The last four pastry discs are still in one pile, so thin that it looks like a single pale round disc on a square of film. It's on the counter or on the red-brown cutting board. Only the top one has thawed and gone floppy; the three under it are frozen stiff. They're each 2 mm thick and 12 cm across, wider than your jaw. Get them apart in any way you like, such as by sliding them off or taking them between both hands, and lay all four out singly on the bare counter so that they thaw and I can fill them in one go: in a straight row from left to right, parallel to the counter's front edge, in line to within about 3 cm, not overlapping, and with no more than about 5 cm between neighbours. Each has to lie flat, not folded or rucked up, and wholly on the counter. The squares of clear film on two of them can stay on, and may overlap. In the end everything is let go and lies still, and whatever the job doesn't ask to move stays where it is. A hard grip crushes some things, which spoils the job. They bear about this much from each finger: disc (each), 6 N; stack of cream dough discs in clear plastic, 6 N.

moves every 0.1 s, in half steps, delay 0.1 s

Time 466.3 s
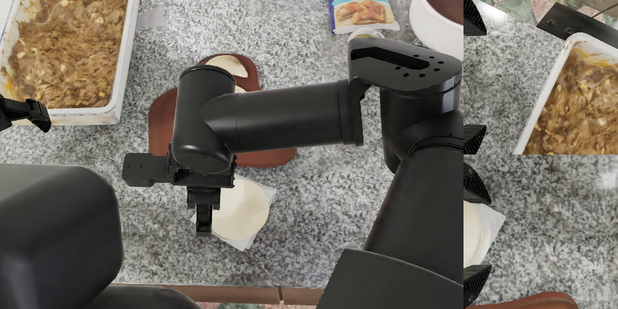C565 R464714321485599501505500600077e539614308 L381681347493598516593501538106e331591278

R504502499
R504502499
R504502499
R504502499
R504502499
R504502499
R504502499
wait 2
R514502498
R524502498
R548504497
R568504496
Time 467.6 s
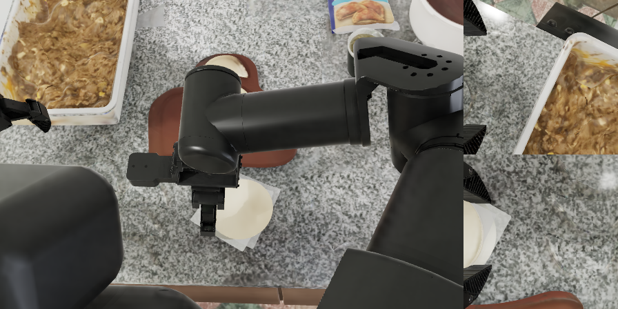C565 R467714321485599501504500600078e542613307 L381681347493598516593501538106e331591278

R580504494
R584504491
R568504492
R554504494
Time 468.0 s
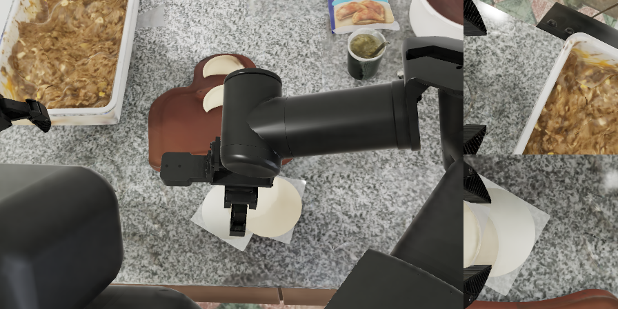C565 R481715320485599501504500600078e553609303 L381681347493598516593501538106e331591278

R542506494
R540506494
R537506492
R535506493
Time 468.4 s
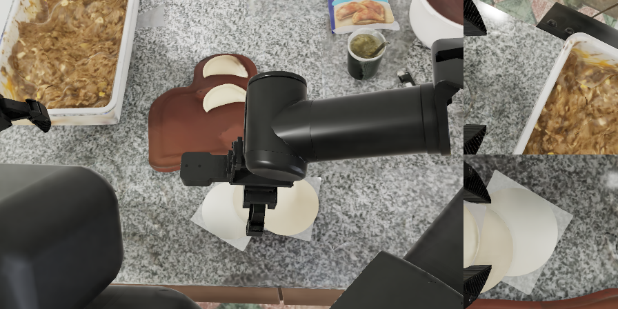C565 R488715320485599501504499600078e559606300 L381681347493598516593501538106e331591278

R527506494
R523506492
R523504492
R523504492
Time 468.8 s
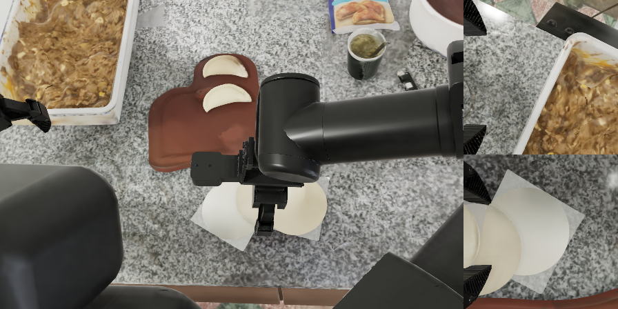C565 R491715320485599502504499600078e561604298 L381681347493598516593501538106e331591278

R517504491
R511504492
R505500493
R503498493
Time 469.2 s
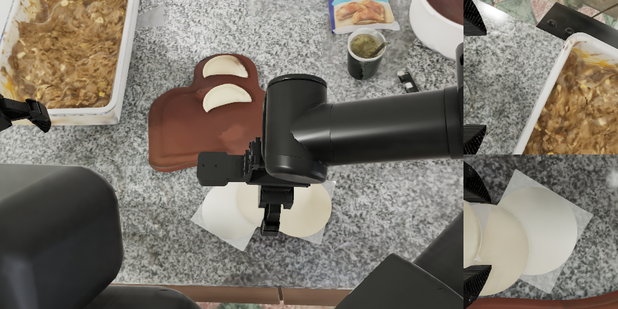C565 R494715320485599502504499600078e563604297 L381681347493598516593501538106e331591278

R509498493e507506493
R513498492e510504488
R515500494
R516500496
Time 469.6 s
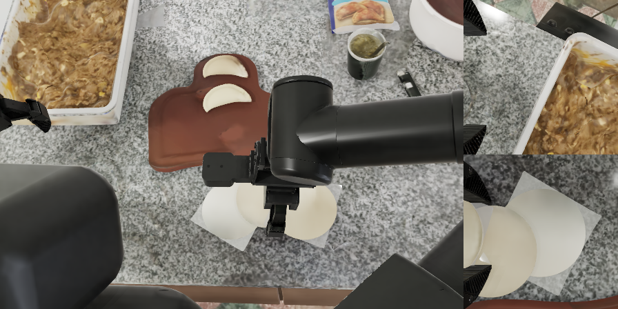C565 R497715319486599501505500600078e565604296 L381681347493598516593501538106e331591278

R512500498
R504500497
hold
hold
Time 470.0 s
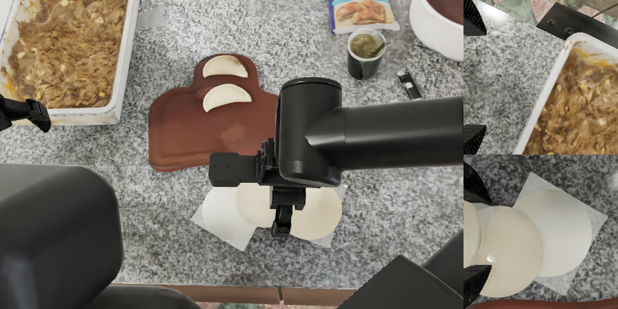C565 R498715319486599501505500600078e566603294 L381681347493598516593501538106e331591278

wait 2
R504500497
R508500499
R516500498
R520500499
R524500498
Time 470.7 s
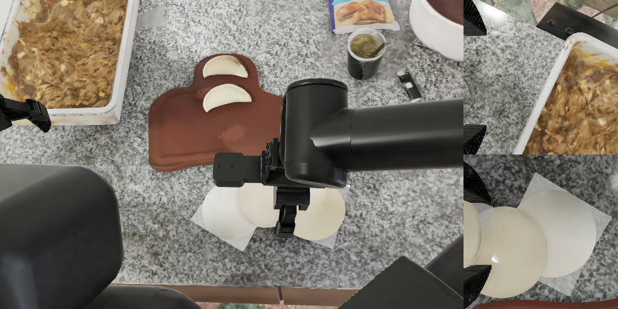C565 R501715319486599501504500600078e568602293 L381681347493598516593501538106e331591278

R524502498
R524502498
R524502498
R524502498
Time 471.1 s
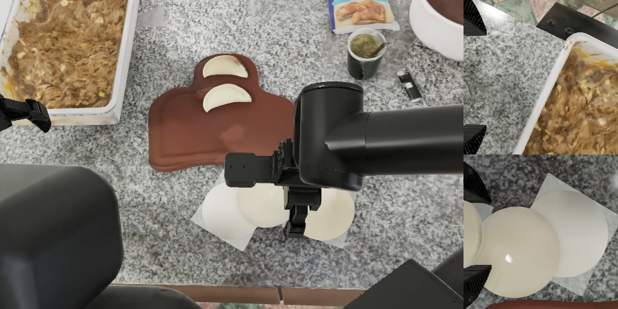C565 R505715319485599501504500600078e570601290 L381681347493598516593501538106e331591278

R522502499
R524500498
R530500500
R540500500
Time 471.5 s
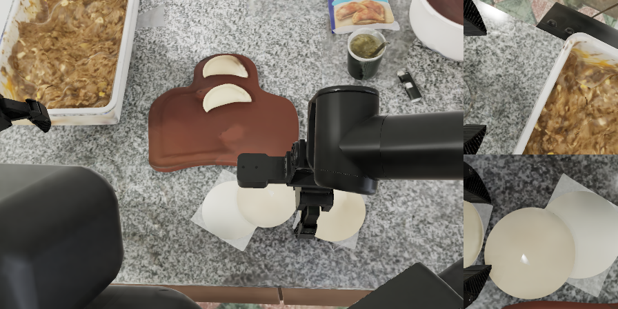C565 R510715318486599500504500600078e573599287 L381681347493598516593501538106e331591278

R546500499
R550500499
R553500500
R500500500500500500500
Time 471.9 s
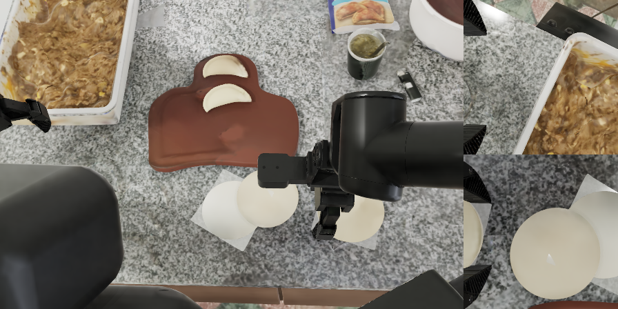C565 R518715317486599500504501600078e577597283 L381681347493598516593501538106e331591278

R500500500500500500500
R468500503
R466498503
R470496504
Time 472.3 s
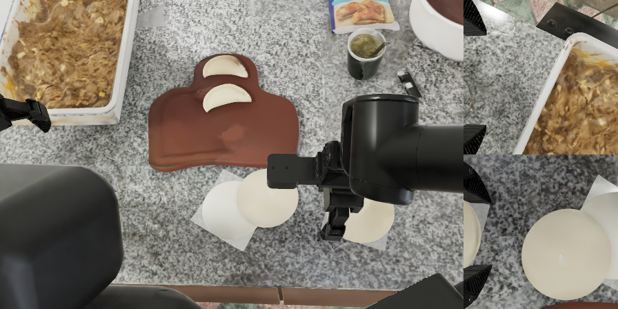C565 R520715317486599500504501600078e578596281 L381681347493598516593501538106e331591278

R492496501
R492496501
R488496504
R484494504500502502500
R484494504
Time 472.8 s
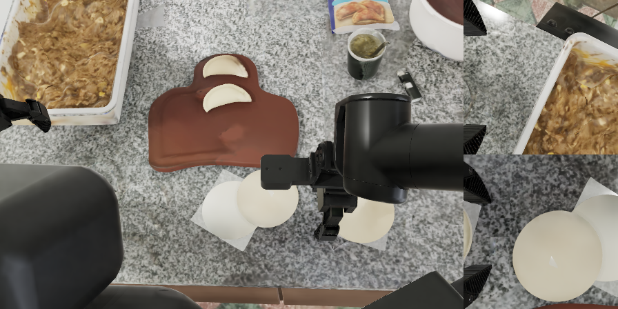C565 R518715317486599499504501600077e577597282 L381681347493598516593501538106e331591278

R489494506
R491494507
R491494507
R491494507
R491496507
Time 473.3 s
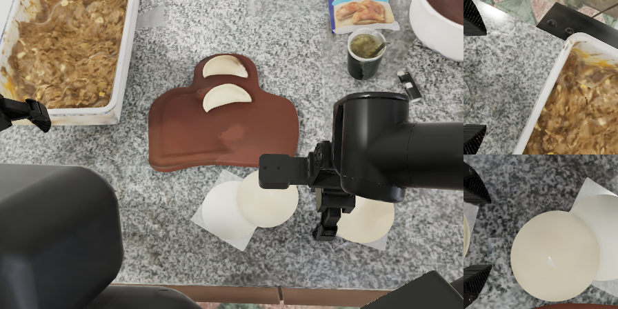C565 R517715317486599499505501600077e577597282 L381681347493598516593501538106e331591278

R493496505
R496498503
hold
hold
